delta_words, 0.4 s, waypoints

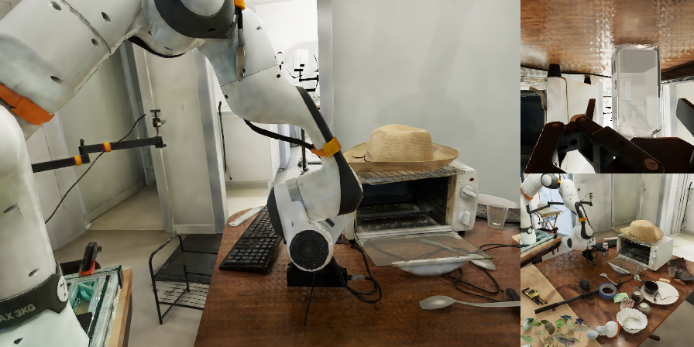R 109 428 830, 14 40 91, -99 0 16, 88. Camera 489, -2 28 96, 100 8 0

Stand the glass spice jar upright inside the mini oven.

R tipaway 0 close 43
